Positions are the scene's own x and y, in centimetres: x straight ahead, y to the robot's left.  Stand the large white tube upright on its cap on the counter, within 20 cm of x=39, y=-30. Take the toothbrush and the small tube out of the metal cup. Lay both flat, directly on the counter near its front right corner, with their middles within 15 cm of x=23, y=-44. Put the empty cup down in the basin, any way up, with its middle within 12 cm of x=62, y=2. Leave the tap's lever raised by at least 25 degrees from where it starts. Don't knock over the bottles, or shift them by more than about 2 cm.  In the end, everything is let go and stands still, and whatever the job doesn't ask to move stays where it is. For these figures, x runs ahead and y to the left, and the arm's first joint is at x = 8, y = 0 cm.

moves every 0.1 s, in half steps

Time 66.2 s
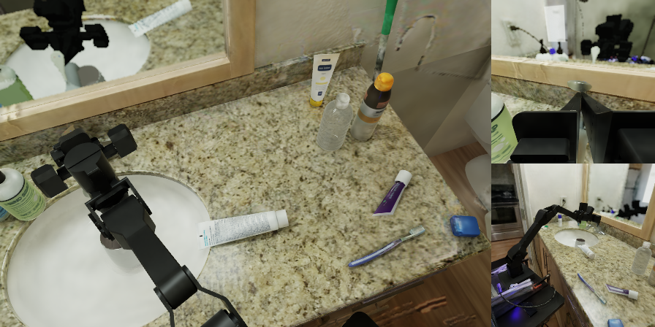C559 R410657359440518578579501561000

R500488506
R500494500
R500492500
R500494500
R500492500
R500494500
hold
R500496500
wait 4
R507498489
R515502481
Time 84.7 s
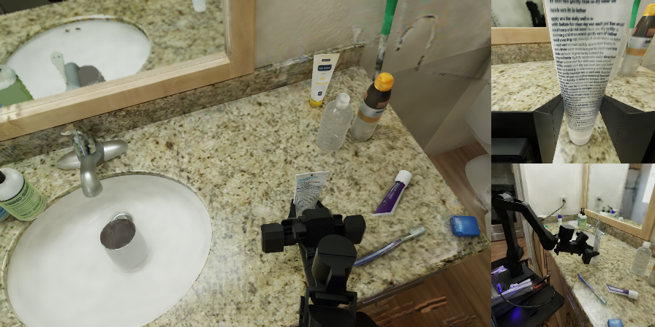C559 R526673333489525596599500511037

R502506500
R500504500
R498504500
R498504500
hold
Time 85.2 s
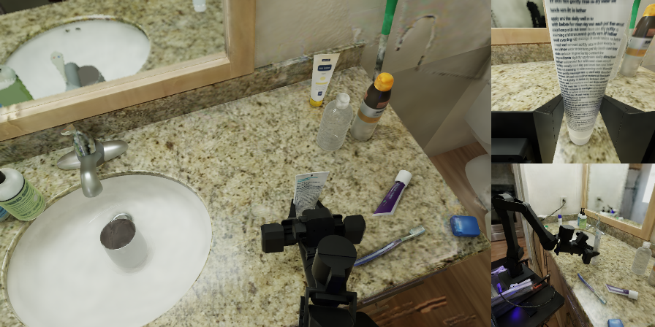C559 R526673333489524596599500511037

R502502500500502502539
R500502500500502502539
R500500500500500500527
R500496500500500500505
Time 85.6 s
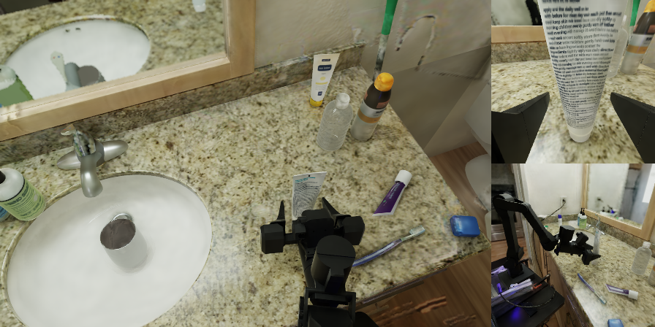C559 R526674333490525596599501511077

hold
hold
hold
hold
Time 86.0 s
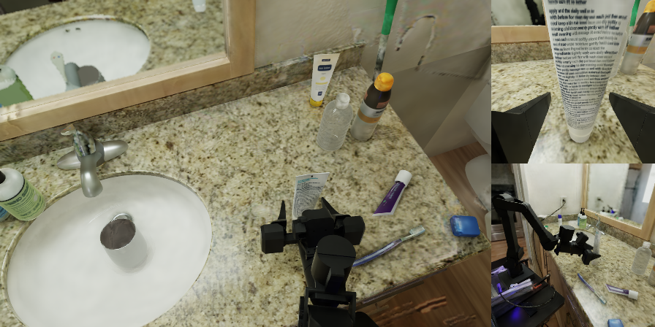C559 R526674333490525596599501511075

R501498488500500500505
R502494478500500500505
R504496474
R504494474500500500506
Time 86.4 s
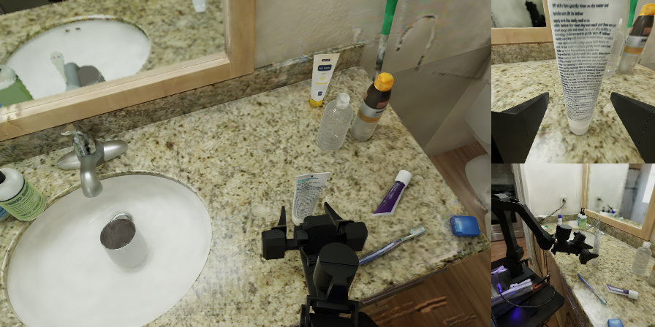C559 R526673329490525596599501510080

R504492472500500500506
R502490472
R502490472
R502492478
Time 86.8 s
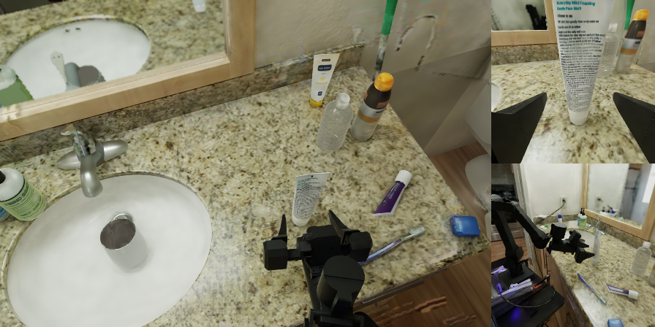C559 R527671324490525596599501510085

R503476466
R504456452
R504456454
R503464466
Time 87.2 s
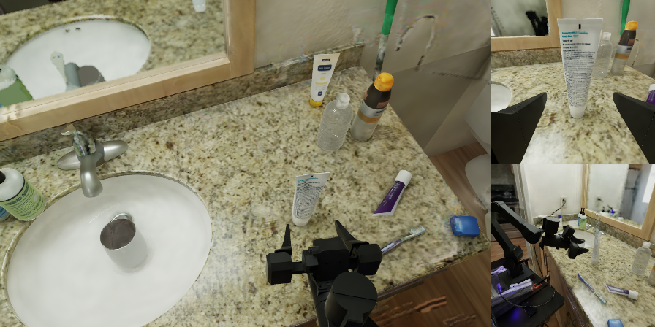C559 R528664316490525596599501510085

R501478482
R500492494
hold
hold
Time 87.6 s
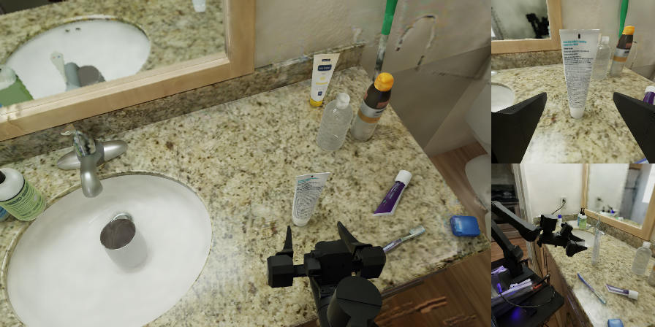C559 R528661314490524596599501510085

hold
hold
hold
hold
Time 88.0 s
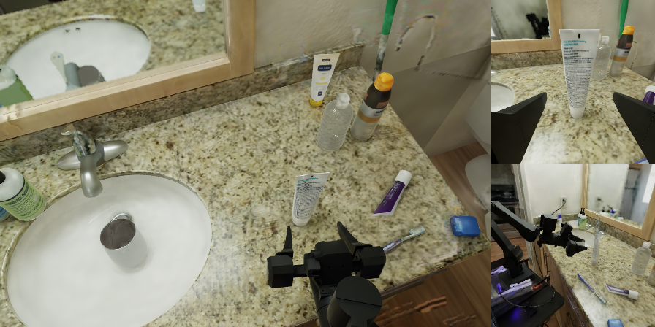C559 R528661314490524596599501510085

hold
hold
hold
hold
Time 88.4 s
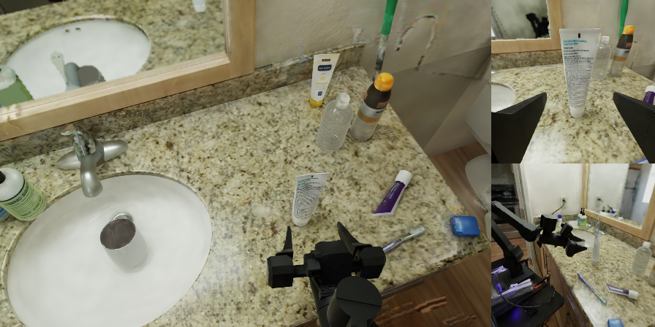C559 R528661314490525596599501510085

hold
hold
hold
hold
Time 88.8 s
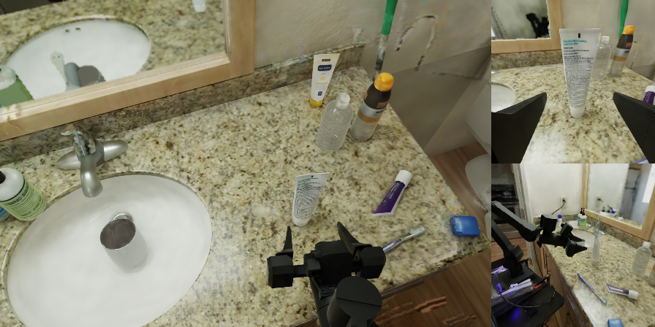C559 R528661314490525596599501510085

done
